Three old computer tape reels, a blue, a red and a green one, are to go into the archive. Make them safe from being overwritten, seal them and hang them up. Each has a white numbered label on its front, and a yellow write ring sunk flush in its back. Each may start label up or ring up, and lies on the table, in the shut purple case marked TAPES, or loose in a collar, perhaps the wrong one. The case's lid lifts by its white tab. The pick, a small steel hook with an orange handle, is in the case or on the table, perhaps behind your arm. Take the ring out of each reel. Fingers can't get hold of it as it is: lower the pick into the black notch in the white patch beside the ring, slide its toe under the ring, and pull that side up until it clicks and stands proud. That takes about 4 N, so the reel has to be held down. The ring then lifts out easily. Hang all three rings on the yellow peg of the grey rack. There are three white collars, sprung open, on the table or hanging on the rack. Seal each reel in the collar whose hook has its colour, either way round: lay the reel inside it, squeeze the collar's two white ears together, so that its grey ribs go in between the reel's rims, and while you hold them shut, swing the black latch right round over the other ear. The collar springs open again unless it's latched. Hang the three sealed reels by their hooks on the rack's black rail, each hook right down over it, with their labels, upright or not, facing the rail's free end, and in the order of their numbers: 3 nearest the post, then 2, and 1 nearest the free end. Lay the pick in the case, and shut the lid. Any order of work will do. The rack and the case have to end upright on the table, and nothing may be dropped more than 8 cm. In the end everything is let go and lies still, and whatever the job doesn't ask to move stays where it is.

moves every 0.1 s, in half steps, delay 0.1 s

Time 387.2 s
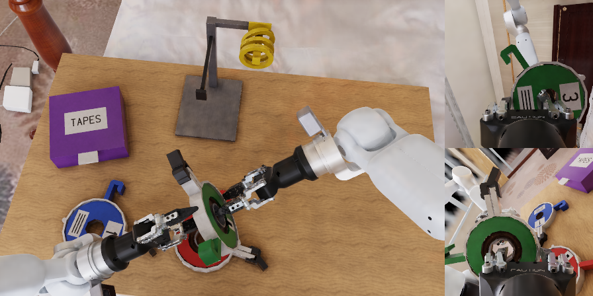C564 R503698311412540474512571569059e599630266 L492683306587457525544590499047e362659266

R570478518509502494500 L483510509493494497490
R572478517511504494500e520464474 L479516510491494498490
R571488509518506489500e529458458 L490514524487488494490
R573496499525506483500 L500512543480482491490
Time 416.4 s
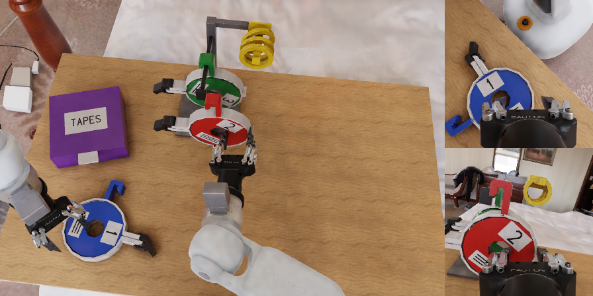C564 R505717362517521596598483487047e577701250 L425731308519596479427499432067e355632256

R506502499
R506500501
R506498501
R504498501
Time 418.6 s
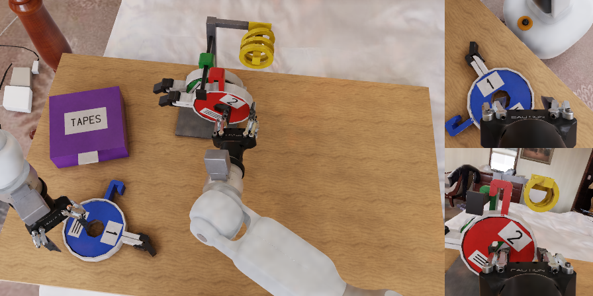C564 R507717377519521596597482485047e571699257 L425731308519596479427499432067e355631256

R496498501
R496498501
R496496501
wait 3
R492498503
R489498504
R492500503
R497502507
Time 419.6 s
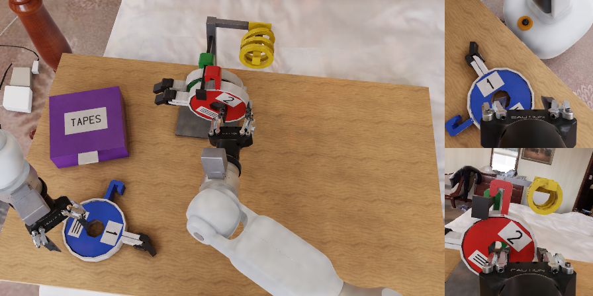C564 R504716378518521596598483486047e570699258 L425731308519596479427499432067e355631256

R496502511
R494502509
R494504509e495488517
R494504511e495486517
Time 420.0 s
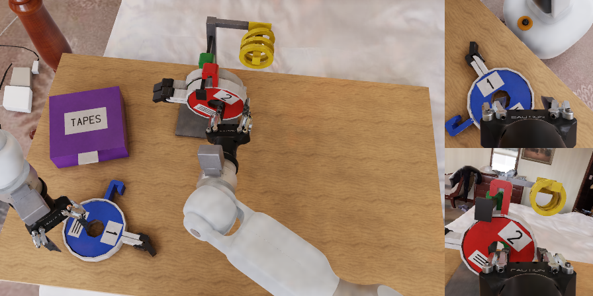C564 R503716380518521596598483485047e569698260 L425731308519596479427499432067e355631256

R498500511
R496502509
R494504509
R494504509
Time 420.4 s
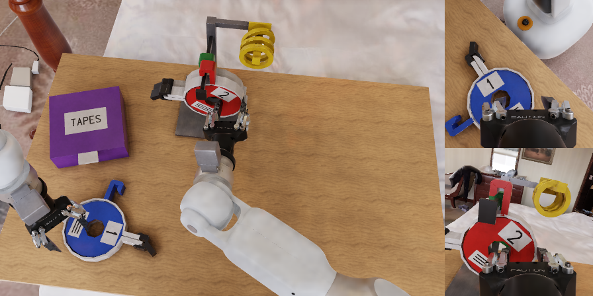C564 R502716381518521596597483485047e568697262 L425731308519596479427499432067e355631256

R495508505
R494510503
R496514501e498494509
R500518500e499494506
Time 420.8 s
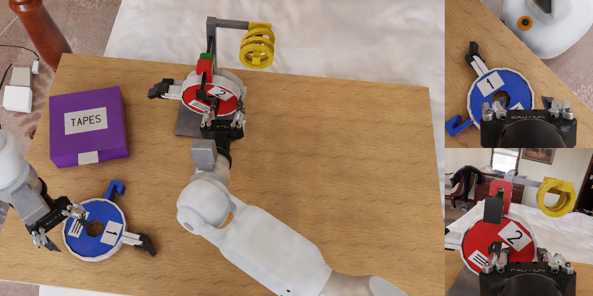C564 R500717383518521596598483485047e566697263 L425731308519596479427499432067e355631256

R502514500
R502514500
R502516500
R502516500
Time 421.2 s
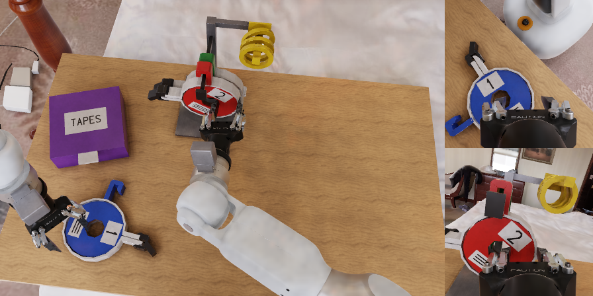C564 R500719383518521596597483485047e566696263 L425731308519596479427499432067e355631256

R502516500
R502518500
R502516498
R502510498
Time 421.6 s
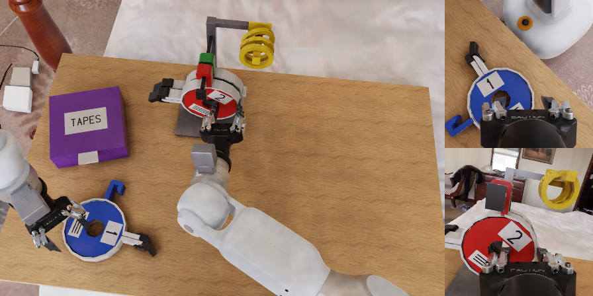C564 R500721383518521596597483485047e566696263 L425731308519596479427499432067e355631256

R502506500e501494506
R502506500e501494506
R502504500
R502504500
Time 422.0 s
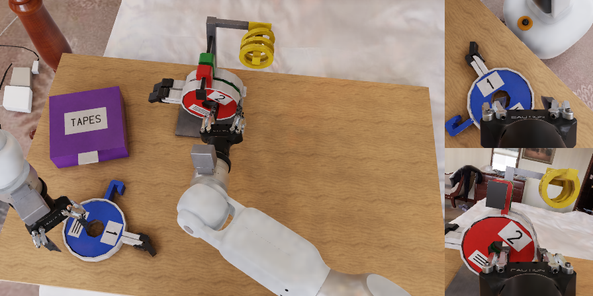C564 R500722383518520596597483485047e566696263 L425731308519596479427499432067e355631256

R502504500
R502504500
R502504500
R502504500
R502504498
hold
hold
hold
R500500500
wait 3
R500500500500500500514 L500508500
R500500500500500500513 L500516502
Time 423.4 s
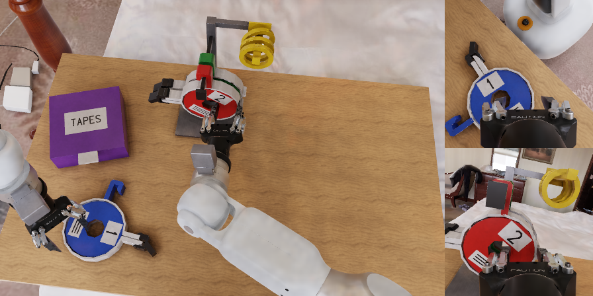C564 R500722383518521596597483485047e566696263 L425732308519596479427499432067e355631257

R498500478500500500511 L500522500
R494496456 L500522500500498502500
R486496437 L498518498
R487494429 L497516496
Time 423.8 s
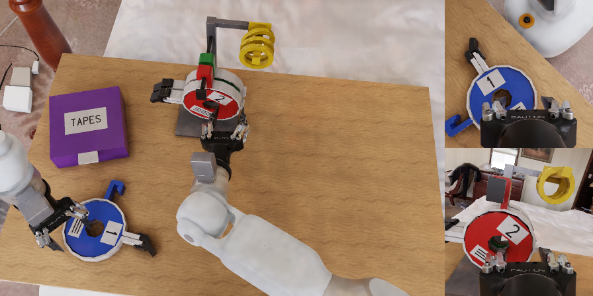C564 R500723377519521596597482484058e568697261 L425735309519596480427500431067e356631258

R489494429 L499516496
R517494448e528524454 L499516496
R546494465e543518447 L498516498
R564496474 L498516498
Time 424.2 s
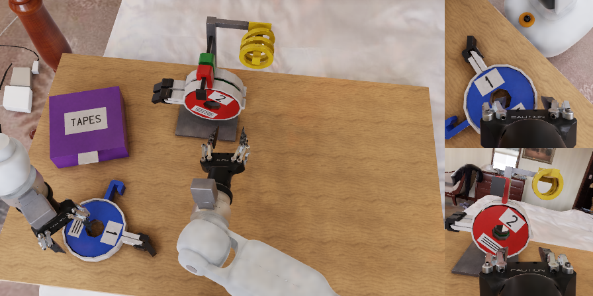C564 R502723365518521596597482485058e573701254 L425738308519596480427500431067e356632259

R562490483 L498512498
R563490490 L499510496
R570492493e548496453 L500508498
R540492495e522506465 L498506498e503490506
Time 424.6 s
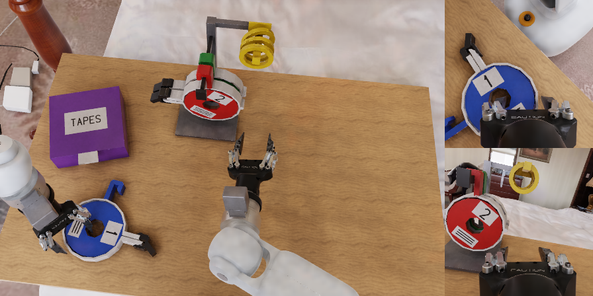C564 R517723362518521596597482485058e584699246 L425740308519596480427500431067e356632259

R539494493 L498504498e503490506
R552490493
R568490494
R540490497
